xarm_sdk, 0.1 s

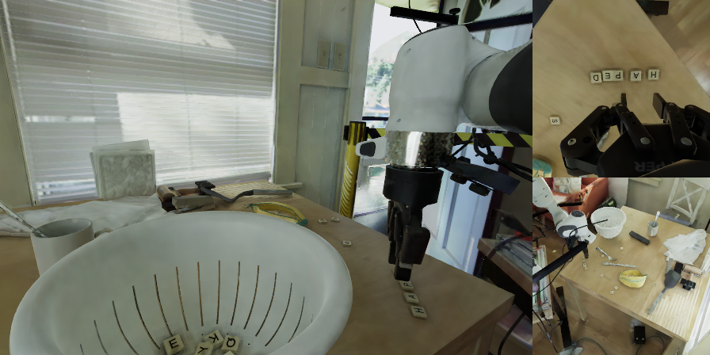R 373 32 59, -1 0 -100, 2 100 0, 44. Camera 498 451 291, 23 -95 -23, -97 -24 2
arm.set_servo_cartesian([372.8, 31.5, 58.5, -179.9, -0.4, 178.9])
arm.set_gripper_position(427)

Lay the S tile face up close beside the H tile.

arm.set_servo_cartesian([387.5, -12.1, 67.6, -179.8, -0.1, 179.8])
arm.set_gripper_position(424)
